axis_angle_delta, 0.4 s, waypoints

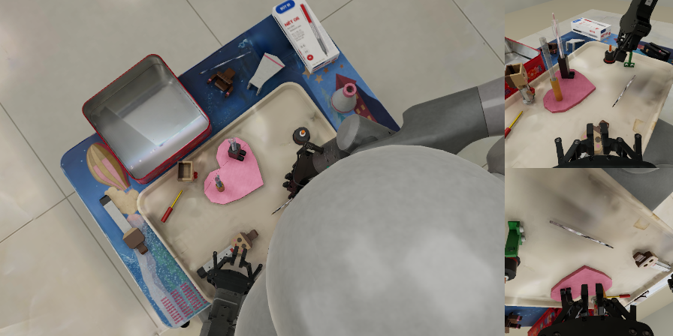R 195 -78 87, 14 38 -91, -63 75 21, 9. L 141 79 73, 59 -73 -34, -78 -63 0, 9. Camera 107 74 1241, 13 -9 -99, -59 -81 0

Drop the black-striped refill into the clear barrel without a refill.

right position: -0.9 -1.0 -1.4; rotation: -0.43 -0.07 0.90 25.9; gripper: 0.8
left position: 0.0 0.0 0.0; gripper: 0.8
